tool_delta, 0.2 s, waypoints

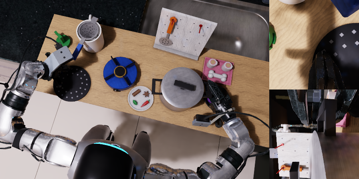R 252 763 211, -43 9 90, 4 100 -8, 36. L -245 820 291, 48 80 36, 53 6 -84, 0. Camera 848, 0 97 25, 100 0 0

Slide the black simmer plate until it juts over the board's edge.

R500500500500500500501 L496504498495497495500
